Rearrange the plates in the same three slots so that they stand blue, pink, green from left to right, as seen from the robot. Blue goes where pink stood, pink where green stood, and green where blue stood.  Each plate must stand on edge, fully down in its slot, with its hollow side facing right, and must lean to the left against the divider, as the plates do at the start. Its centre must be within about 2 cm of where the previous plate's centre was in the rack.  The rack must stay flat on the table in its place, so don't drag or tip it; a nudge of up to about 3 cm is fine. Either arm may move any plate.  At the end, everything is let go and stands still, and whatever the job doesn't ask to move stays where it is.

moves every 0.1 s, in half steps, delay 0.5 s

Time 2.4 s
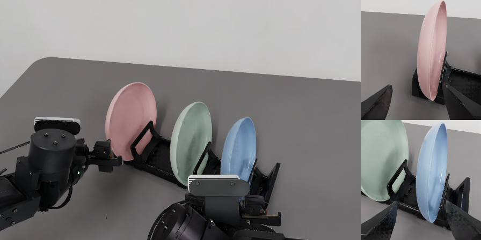C545 R520618324517547587598487488054 L455619354517543589599492485055

hold
hold
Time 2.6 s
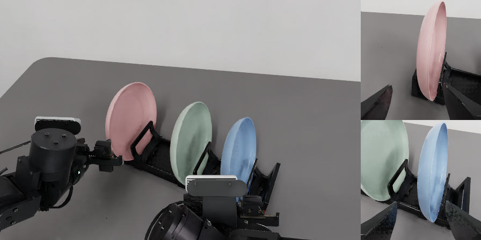C545 R520618324517547587598487487054 L455619354517543589599492485055

hold
hold
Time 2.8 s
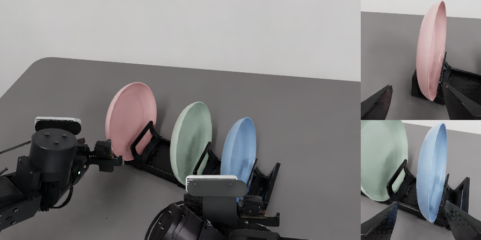C545 R520618324518546587598486487054 L455618354517543589599492485055

L504504512500500502500
L507510521
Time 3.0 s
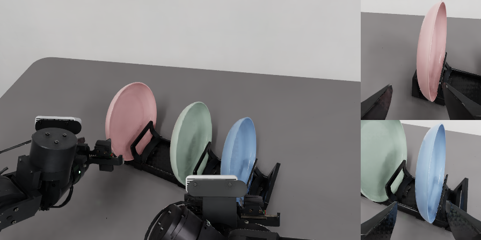C545 R520618324519546587598486486054 L455618354516543589599493485055

L515516544504500501495
L522518561504502501495
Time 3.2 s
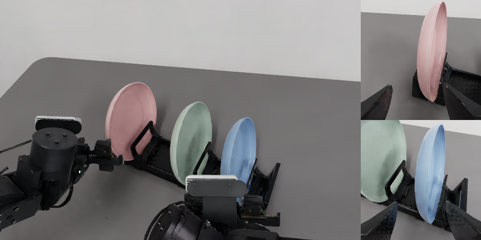C545 R520618324519546587598486486054 L455618354516543589599493485055

L519508544506502499500
L517506542506502501493
L518514552505502503493
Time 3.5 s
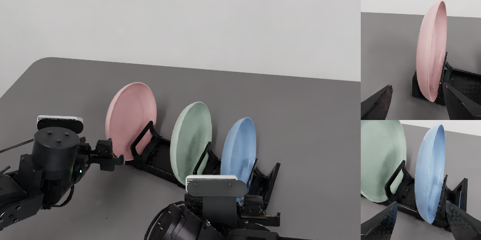C545 R520617324519546587598486486054 L456619355516544588599494485055

L516518552505502503489
L515514546504502501492
